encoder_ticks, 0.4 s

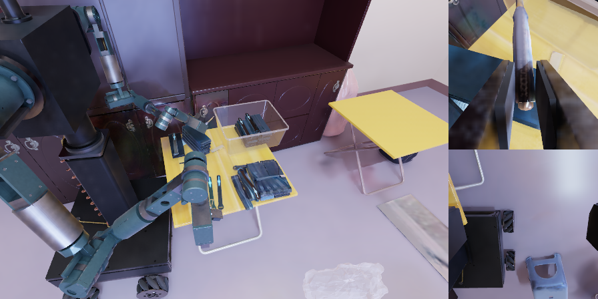R joints -70 73 99 -112 17 133 -5, 426 -414 295, 0 -1 -100, 2 -100 1, 80. L joints -95 -106 146 -82 46 109 -93, 449 202 181, 41 52 -75, 74 -67 -6, 13. Camera 439 -738 920, 10 71 -69, 99 -14 0
1246,2883,3179,774,2237,3564,1996,80,968,837,3712,1112,2571,3286,988,13

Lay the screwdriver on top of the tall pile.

1246,2883,3179,774,2237,3564,1996,80,868,751,3599,1322,2475,3378,620,0
